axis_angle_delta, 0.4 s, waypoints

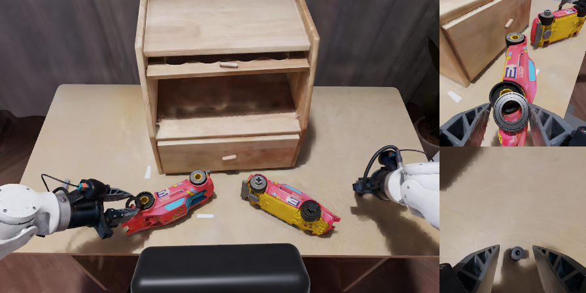R 431 -410 58, 53 4 -85, 8 -100 0, 37. L 352 197 127, 39 -68 -63, -86 -50 1, 37. Camera -4 2 853, 58 -2 -81, -2 -100 1

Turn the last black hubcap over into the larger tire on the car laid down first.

right position: -0.1 -0.2 -1.7; rotation: 0.26 0.82 -0.51 0.3; gripper: 3.6
left position: 1.6 -1.6 -0.1; rotation: 0.08 -0.91 0.40 0.4; gripper: 0.0
